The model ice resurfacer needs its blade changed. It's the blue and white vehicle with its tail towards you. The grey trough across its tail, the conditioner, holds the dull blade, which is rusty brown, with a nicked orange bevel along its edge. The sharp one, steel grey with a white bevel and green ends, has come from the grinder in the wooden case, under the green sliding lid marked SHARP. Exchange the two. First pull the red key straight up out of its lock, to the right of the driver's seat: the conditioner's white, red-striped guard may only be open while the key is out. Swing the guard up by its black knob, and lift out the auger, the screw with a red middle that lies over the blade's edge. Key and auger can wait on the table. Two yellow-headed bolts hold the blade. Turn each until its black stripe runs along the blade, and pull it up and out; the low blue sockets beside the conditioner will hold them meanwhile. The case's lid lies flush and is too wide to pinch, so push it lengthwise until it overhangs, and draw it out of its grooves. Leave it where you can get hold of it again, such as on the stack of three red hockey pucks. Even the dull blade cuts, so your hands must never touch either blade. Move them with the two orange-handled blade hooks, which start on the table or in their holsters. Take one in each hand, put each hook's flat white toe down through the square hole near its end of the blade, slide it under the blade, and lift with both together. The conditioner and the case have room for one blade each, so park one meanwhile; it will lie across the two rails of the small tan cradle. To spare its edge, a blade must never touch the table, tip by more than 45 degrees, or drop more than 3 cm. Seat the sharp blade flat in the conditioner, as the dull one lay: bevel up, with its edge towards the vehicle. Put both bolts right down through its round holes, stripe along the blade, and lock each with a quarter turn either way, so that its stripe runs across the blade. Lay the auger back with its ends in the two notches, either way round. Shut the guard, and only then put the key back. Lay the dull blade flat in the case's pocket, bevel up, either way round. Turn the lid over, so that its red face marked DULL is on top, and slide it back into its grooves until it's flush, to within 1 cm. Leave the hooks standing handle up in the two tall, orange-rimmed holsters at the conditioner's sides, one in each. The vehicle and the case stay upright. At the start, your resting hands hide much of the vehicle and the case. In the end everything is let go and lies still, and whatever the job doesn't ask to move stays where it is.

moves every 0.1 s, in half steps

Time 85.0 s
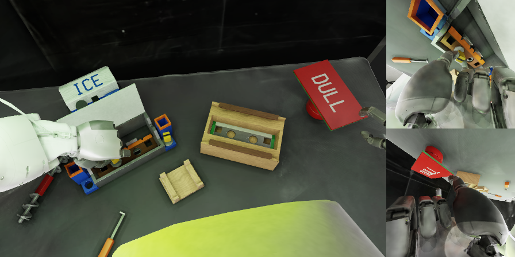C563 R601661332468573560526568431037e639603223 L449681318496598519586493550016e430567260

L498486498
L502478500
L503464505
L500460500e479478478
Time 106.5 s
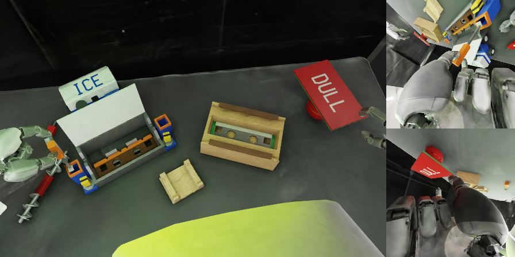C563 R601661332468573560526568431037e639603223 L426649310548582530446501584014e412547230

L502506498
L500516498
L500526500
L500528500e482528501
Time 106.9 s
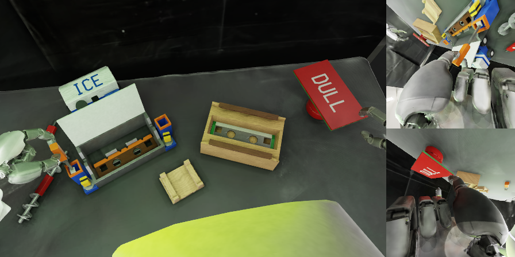C563 R601661332468573560526568431037e639603223 L426652310548582530446501584014e411548231

L500516498e483520493
L499524492
L500534490
L500542486492500497490
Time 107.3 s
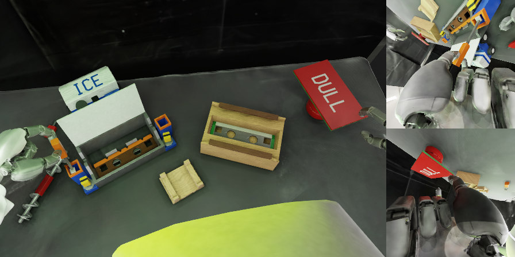C563 R601661332468573560526568431037e639603223 L426652313548581534446497584013e409552231

L500500500500500500490
L500500500
L500502498
L498500498
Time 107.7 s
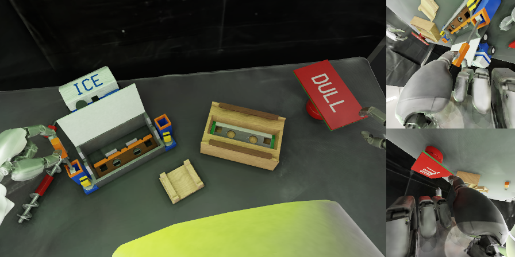C563 R601661332468573560526568431037e639603223 L426652313548581533446497584013e409552231

hold
hold
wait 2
L500486500
L500470500
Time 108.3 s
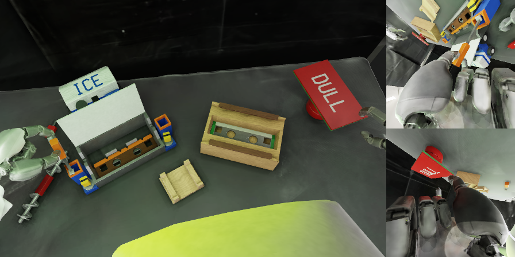C563 R601661332468573560526568431037e639603223 L426651312548582532446498584013e409551230

L500476502
L500492502
hold
hold
L500500498507496497490
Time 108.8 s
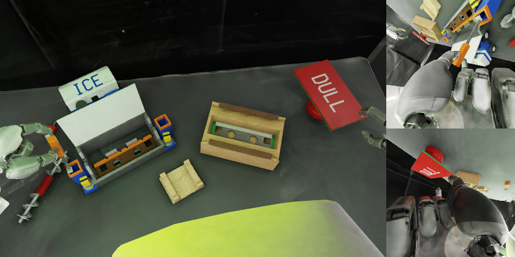C563 R601661332468573560526568431037e639603223 L426649312548581534446497584013e409549229

L499500496512492498490
L499500494512490498490
L499500494512490498490
L497502493512488500490
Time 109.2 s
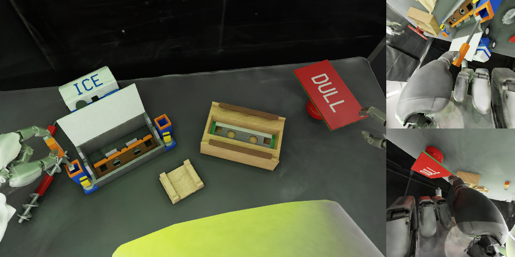C563 R601661332468573560526568431037e639603223 L426648311547577543441491580013e407552227

L497502493512488500490
L499500494512490498490e477524478
L499500494512490498490e476528476
L499500496506494499490
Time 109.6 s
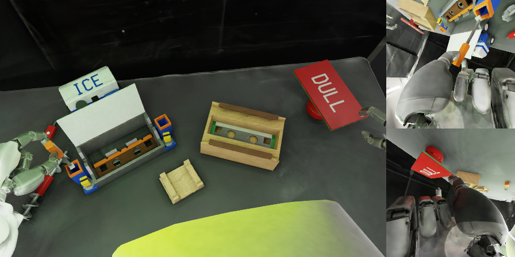C563 R601661332468573560526568431037e639603223 L426649310543572554434484573013e403556223

hold
hold
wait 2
L500504500
L500508500
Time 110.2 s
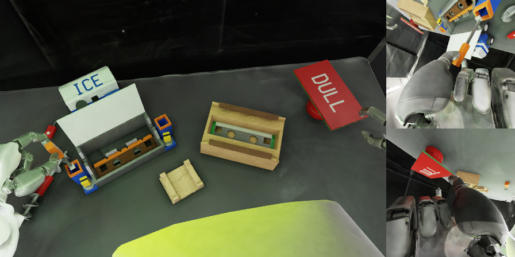C563 R601661332468573560526568431037e639603223 L426649310543572554434484573013e403557223

L500518500
L500526500
L500528498e485534493
L500516500e484526485
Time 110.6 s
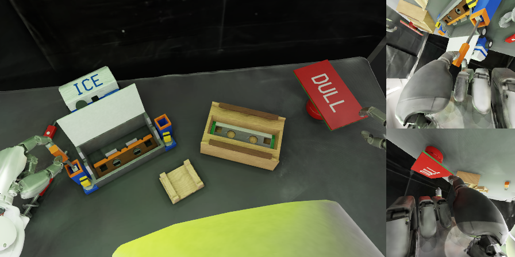C563 R601661332468573560526568431037e639603223 L426654310543572554434484573013e401562224

L498518500
L500524500
L500528498
L500526498e489532494
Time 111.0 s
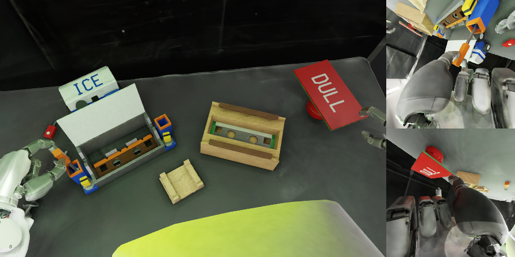C563 R601661332468573560526568431037e639603223 L426659310543572555434484573013e400566224

L500524498e488532488
L498522498
L500520498
L500514498
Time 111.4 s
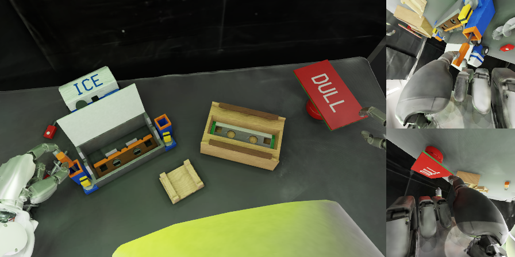C563 R601661332468573560526568431037e639603223 L426663309543572554434484573013e398571224

L500512500e492522487
L500514502e490526484
L496516497
L500512498
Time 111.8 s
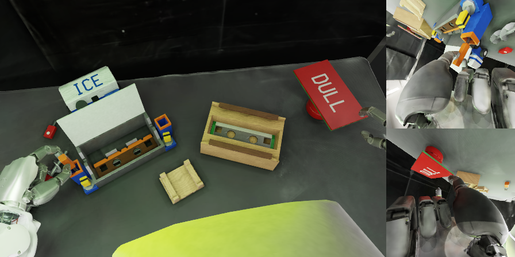C563 R601661332468573560526568431037e639603223 L426666309543572554434484573013e397575222

L500510500
L500510500e492520485
L500508500e491522480
L496510497
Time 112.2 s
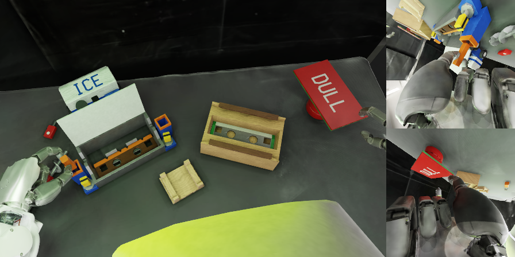C563 R601661332468573560526568431037e639603223 L426668309543572555434484573013e396578220

L498508500
L500504500
L500500500500500500531e496510487
L500500500500500500531e496510487
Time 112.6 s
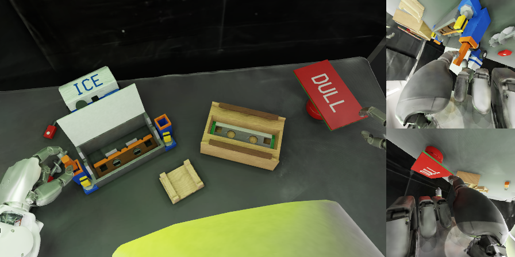C563 R601661332468573560526568431037e639603223 L426669309543572554434484573026e396579220

L498502500500498500523
hold
hold
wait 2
L500498500500512510500
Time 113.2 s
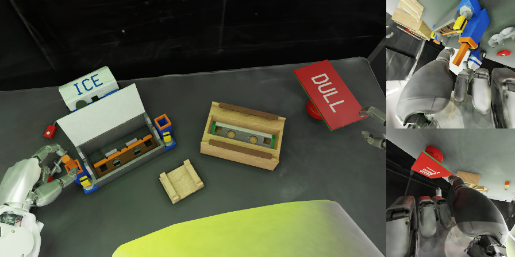C563 R601661332468573560526568431037e639603223 L426669309542573554435483574039e396579219

L500498500501524520500
L500496502500528524500
L500496502498528524500e499492494
L500496502500528524500e498496489
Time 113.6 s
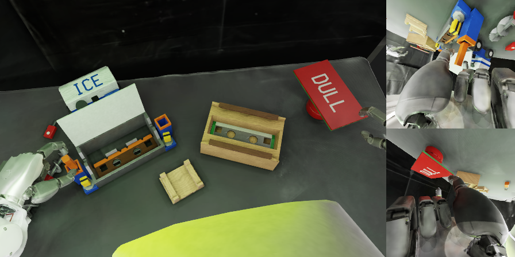C563 R601661332468573560526568431037e639603223 L426668309539580545456473586039e396576220

L498498500500526524500
L500498500498528524500
L500496502498528524500
L502496502500528522500
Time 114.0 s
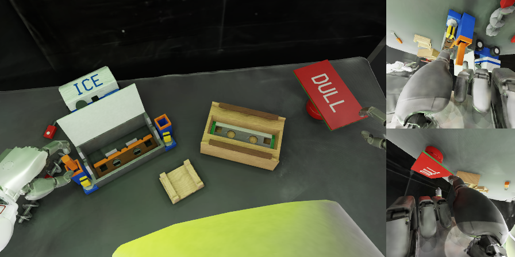C563 R601661332468573560526568431037e639603223 L426668309532587537481468593039e398573222

L502496502500528522500e503490507
L500498500500528524500e503488505
L500498500500526524500
L500498502498526524500
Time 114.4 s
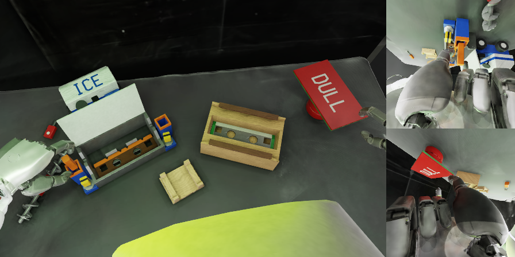C563 R601661332468573560526568431037e639603223 L426667310523592531506467594039e399570225

L500496502498528524500
L500496500500528524500
L500496500500528524500
L500498502500528524500
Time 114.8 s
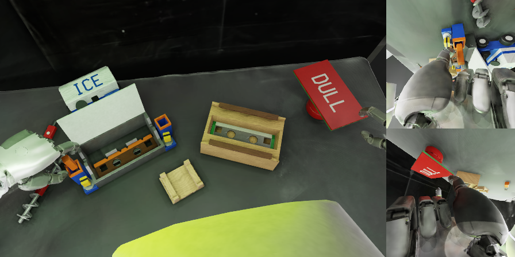C563 R601661332468573560526568431037e639603223 L426667310511596527532471590039e402565229

L500498502500528524500
L502496500498528524500
L502496500498528524500
L500498502500528524500
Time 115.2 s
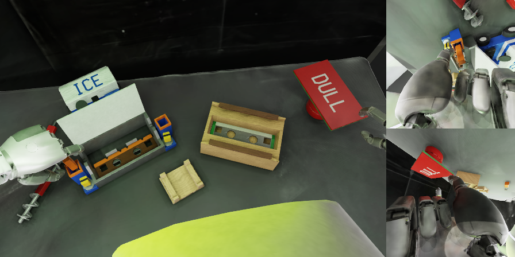C563 R601661332468573560526568431037e639603223 L426666310499597525555480581039e406561234

L500498502500526524500
L500496500500526524500
L500496500498528524500
L500498502498528524500
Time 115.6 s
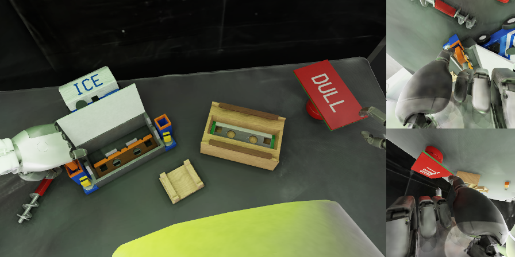C563 R601661332468573560526568431037e639603223 L426666310488596525571490570039e410557238

L500498502500528524500
L500498502500516514500
hold
hold
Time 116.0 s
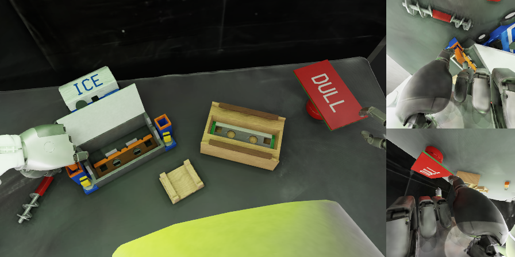C563 R601661332468573560526568431037e639603223 L426665310481594527580499560039e413555241

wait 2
L500504498
L502506498500502500500
L502506500498504500500
hold
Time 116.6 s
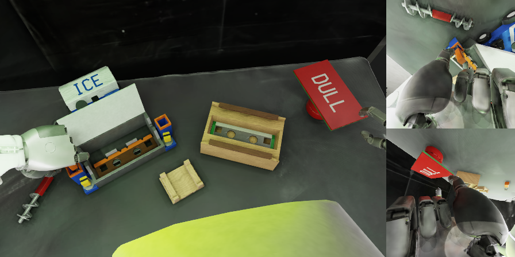C563 R601661332468573560526568431037e639603223 L426666310482595527581499559039e414556241

L500504498
L500504498500502498500
L500502500500502498460
L500500500500500500460
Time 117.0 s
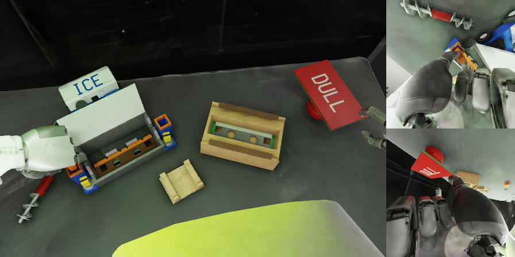C563 R601661332468573560526568431037e639603223 L426667310483595527581499558013e413556242

L502500500500500500489
L500500500500500500490
L500500500500500500490
L500500500500484500490
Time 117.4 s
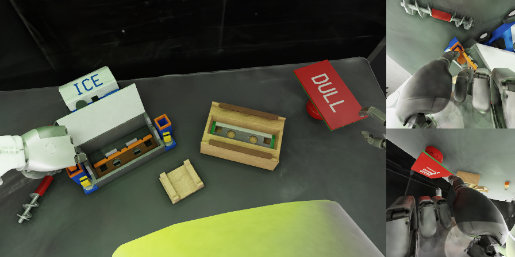C563 R601661332468573560526568431037e639603223 L426667310482595527581499558013e413556242

L500500500500470500490
L498500500500466500490
L500500498500466500490
L500498498500466500490
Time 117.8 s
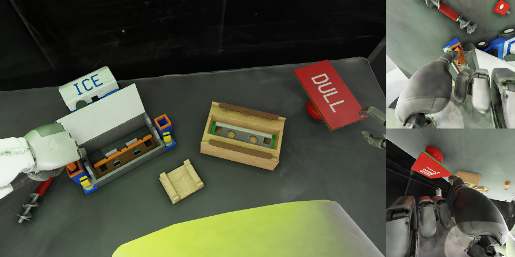C563 R601661332468573560526568431037e639603223 L426667310476595522564499577013e413554240

L500498498498466500490
L502500498498466500490
L502500498500466500490
L502500498500466500490
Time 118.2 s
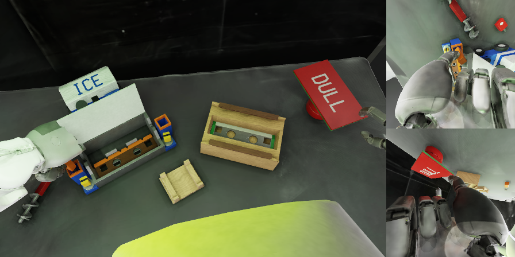C563 R601661332468573560526568431037e639603223 L426667310471595514541499591013e413553239

L502500498498466500490
L502500498498466500490
L500500498500466500490
L500500498500466500490
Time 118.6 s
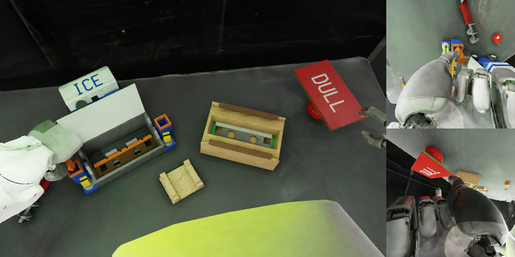C563 R601661332468573560526568431037e639603223 L426667310468595504512499599013e413553239

L502500498498466500490
L502500498498466500490
L503502496500466500490
L503502496500466500490
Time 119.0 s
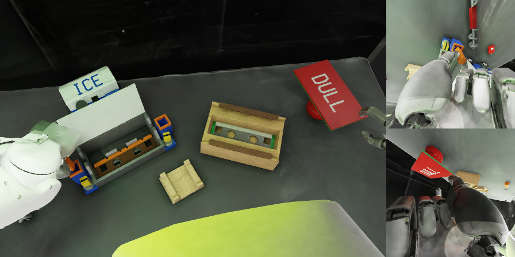C563 R601661332468573560526568431037e639603223 L425666310468595497488499599013e414554241

L502502498498466500490e521494520
L502502498498466500490e528490525
L502500498498466500490
L502500498500466500490
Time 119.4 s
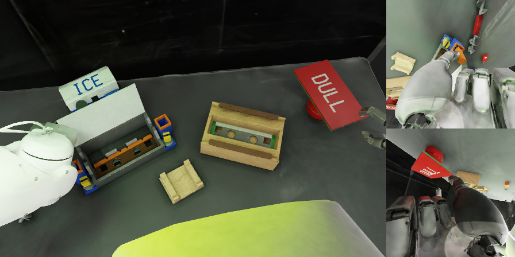C563 R601661332468573560526568431037e639603223 L425666309470595487462500593013e418554245

L502502498500466500490e551480533
L502504498498482500490e557474534
L502502500
L500502500500500500524
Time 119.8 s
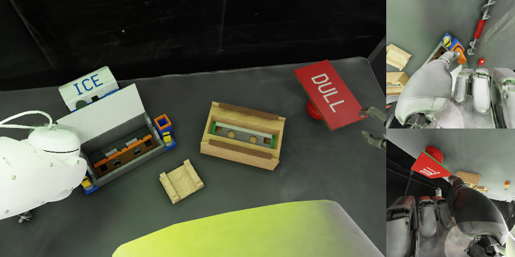C563 R601661332468573560526568431037e639603223 L426667309472594483449501586014e426551250

L500502500500500498524e510494504
L500500500500500500517e510494504
hold
hold
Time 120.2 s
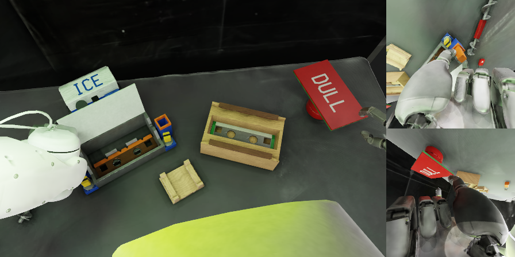C563 R601661332468573560526568431037e639603223 L426667309472594483449501586031e426550250

hold
hold
L500500500509500485500
L500500498517500470500
L496500497520498467500e472494471
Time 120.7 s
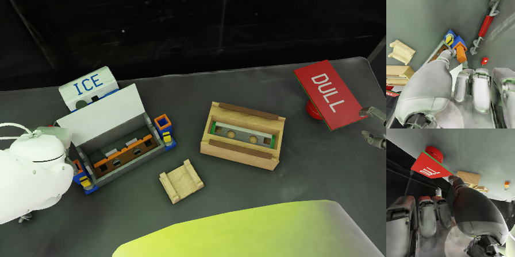C563 R601661332468573560526568431037e639603223 L426667309486599491449501586031e420551245

L496500499520498467500e476496474
L498498502519500469500
L496500497519498469500
L498500498518498466500
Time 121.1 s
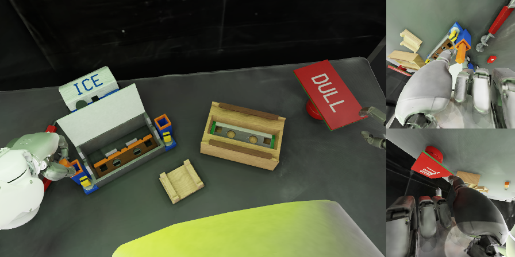C563 R601661332468573560526568431037e639603223 L426667309511599505449501586031e413554238

L498500500518500466500
L496502499520500467500
L496502497520498467500
L496502497519498469500
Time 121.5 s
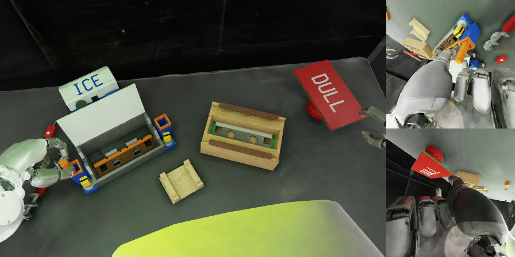C563 R601661332468573560526568431037e639603223 L426667309535592520449501586031e403562229

L496502497519498469500
L498502498518498466500
L496502497518498466500
L496502497518498466500
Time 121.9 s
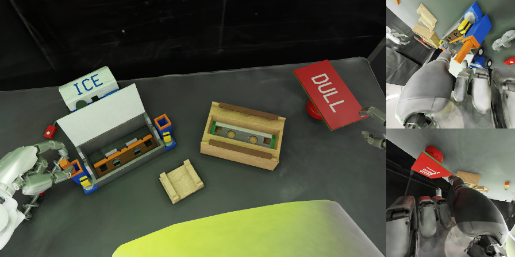C563 R601661332468573560526568431037e639603223 L426667309556576532449501586031e397573222

L496504497518500466500
L496504497519500469500
L497506495517498468500
L499506496509498483500
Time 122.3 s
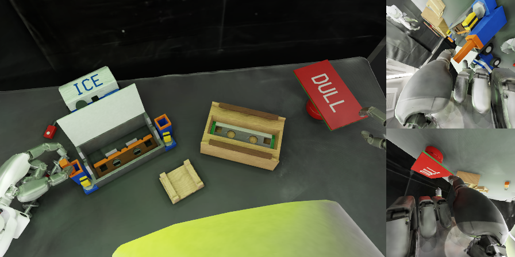C563 R601661332468573560526568431037e639603223 L426667309571557541449501586031e396583220

L501506496e497512491
Le497508491
hold
hold
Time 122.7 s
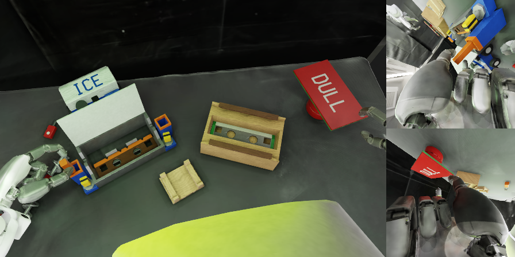C563 R601661332468573560526568431037e639603223 L426667309571557542449501586031e396584219

hold
L500504498
L503506496500502500500
L504506499
L502504500e496516487
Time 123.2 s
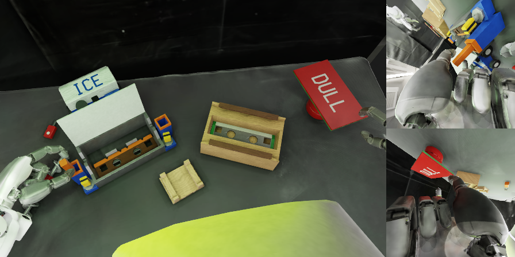C563 R601661332468573560526568431037e639603223 L427668309572557541450501586031e396584220

L500502500500500498467e496514485
L496504497500500500467
L500500500500500500489
L500500500500500500489
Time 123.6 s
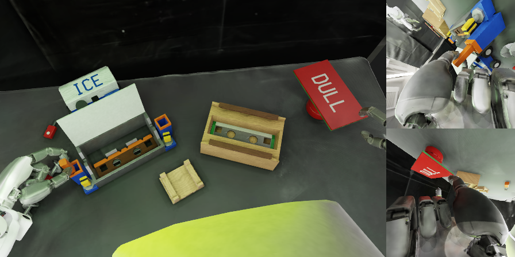C563 R601661332468573560526568431037e639603223 L427669309572556541450501587013e395586217

L500500500500500500489
L500486500
L500474500
L498452502
L498436502
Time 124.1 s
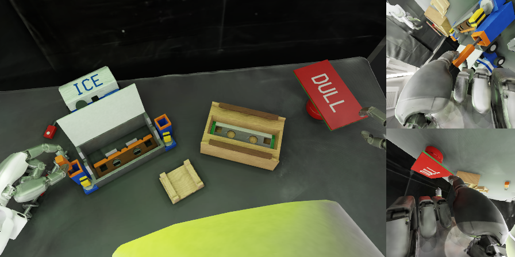C563 R601661332468573560526568431037e639603223 L427661308572557540450502587013e394584212

L498418502e491496423
L496404501e495508412
L497438504509498495490
L500476510518498489490
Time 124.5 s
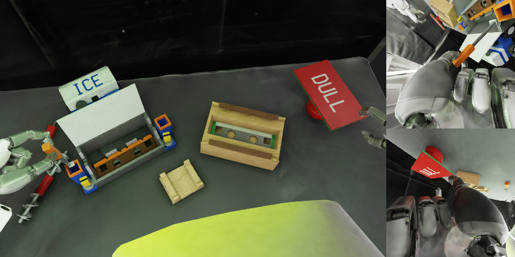C563 R601661332468573560526568431037e639603223 L427647309573554542450499587013e393584200

L505492509518500489490
L507494509518500491490
L505496507511500494490
hold
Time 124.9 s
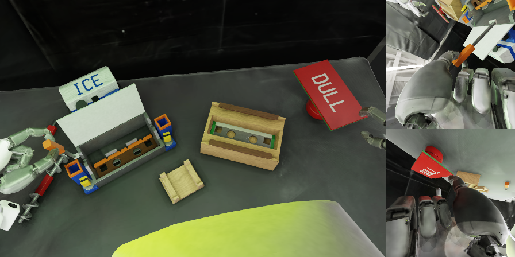C563 R601661332468573560526568431037e639603223 L428645311576544548450493586013e393584205

hold
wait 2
R485514491493498503500e498506500
R443546464478496512500e494516497
R388580428460494524500e491528492
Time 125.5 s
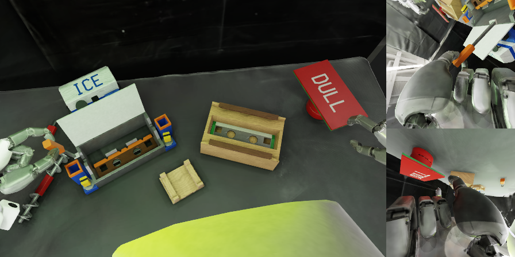C563 R596665328464577553525563426037e638604222 L428645311576543548450493586013e393584205

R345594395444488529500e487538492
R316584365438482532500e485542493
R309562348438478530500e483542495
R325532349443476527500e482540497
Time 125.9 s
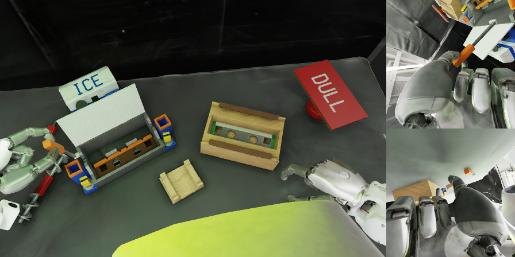C563 R553684296440580504526525407037e635613221 L428645311576543548450493586013e393584205

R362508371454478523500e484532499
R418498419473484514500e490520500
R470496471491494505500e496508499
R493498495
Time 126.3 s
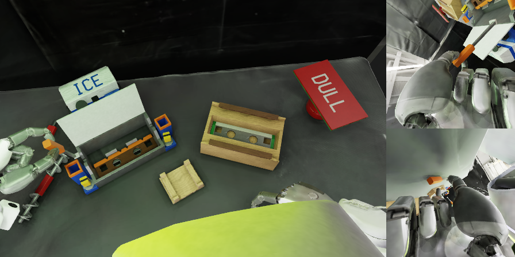C563 R539685281434574485533511406037e633617221 L428645311576543548450493586013e393584205

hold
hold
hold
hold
